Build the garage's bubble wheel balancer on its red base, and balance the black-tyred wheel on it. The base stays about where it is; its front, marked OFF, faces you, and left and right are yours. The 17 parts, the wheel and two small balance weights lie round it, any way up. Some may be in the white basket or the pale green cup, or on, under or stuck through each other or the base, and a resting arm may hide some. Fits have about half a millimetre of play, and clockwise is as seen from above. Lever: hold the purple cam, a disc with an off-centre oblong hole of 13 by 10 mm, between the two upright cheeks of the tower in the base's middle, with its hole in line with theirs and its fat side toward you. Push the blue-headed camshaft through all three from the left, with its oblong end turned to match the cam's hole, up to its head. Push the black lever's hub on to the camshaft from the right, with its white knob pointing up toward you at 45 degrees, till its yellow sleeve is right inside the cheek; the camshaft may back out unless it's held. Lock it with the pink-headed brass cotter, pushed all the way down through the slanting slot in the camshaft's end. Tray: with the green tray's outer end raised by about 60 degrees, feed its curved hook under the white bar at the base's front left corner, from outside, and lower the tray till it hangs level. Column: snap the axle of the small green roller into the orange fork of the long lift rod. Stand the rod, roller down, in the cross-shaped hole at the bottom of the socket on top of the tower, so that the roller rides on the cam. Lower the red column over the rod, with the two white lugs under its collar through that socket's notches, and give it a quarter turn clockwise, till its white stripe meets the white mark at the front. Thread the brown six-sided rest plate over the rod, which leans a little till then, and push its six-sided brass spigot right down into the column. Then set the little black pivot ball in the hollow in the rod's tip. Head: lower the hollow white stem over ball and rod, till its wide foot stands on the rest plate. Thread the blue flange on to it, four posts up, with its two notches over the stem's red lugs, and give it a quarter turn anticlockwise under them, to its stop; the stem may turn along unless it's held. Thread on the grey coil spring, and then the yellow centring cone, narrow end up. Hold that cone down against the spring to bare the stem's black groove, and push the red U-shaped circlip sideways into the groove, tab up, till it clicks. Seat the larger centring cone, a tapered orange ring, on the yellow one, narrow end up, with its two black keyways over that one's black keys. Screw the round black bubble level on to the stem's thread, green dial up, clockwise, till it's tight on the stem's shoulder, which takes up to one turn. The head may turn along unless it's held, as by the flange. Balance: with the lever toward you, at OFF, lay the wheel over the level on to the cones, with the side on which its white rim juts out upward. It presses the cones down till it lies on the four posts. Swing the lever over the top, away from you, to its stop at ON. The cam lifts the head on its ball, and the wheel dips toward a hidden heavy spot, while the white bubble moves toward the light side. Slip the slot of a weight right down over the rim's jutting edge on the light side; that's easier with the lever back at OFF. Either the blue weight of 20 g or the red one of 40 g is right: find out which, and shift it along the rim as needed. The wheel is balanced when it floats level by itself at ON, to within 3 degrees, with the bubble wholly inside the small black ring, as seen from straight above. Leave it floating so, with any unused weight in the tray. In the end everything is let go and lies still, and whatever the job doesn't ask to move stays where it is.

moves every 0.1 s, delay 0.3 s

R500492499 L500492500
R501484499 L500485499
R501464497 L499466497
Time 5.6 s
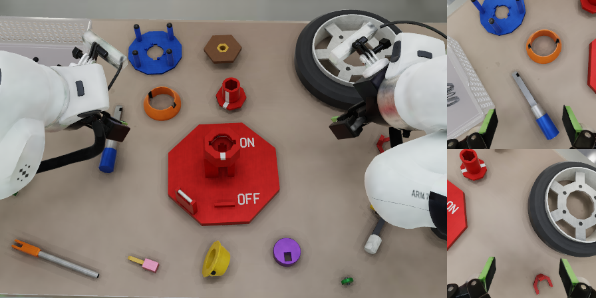C562 R552690368481585549578483560083e600580242 L445696366519588543584508446082e394581248

R502452495 L498454496
R502445493 L498446495
R503447493499501500500 L498447496
R507455495496506501500 L496450496499498500500
R511460495494511502500 L492451495498496500500
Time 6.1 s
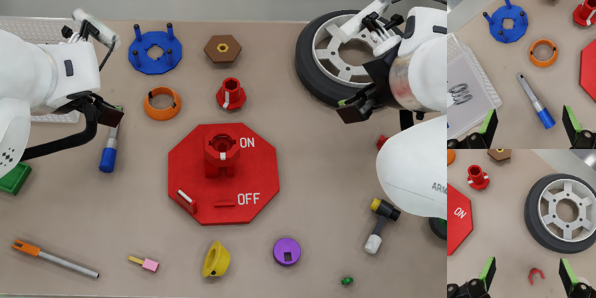C562 R553669366481585550578482560083e603582232 L444675365519588543584508446082e390582237

R516466495494515502500 L483456494496490500500
R516469493493517503500 L476461493495486499500
R517471493492517503500 L473464493495484500500
R517469495492517503500 L472465492495483499500
R516470495493516502500 L472465493495483500500
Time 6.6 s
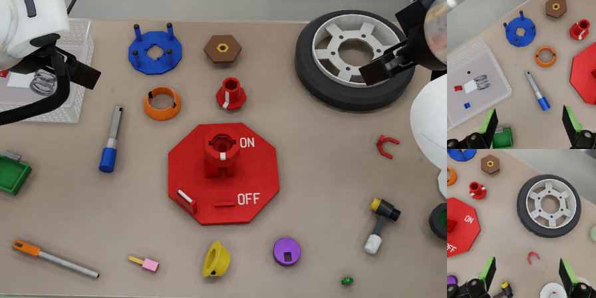C562 R560650363488589544591492540083e603584222 L436652363514590541592504460082e387585225

R515472494493515502500 L473467493495484499500
R510480496495511502500 L482477495496489500500
R506487498497507501500 L489485497497493500500
R501497499499503500500 L496495499499497500500
L498499501
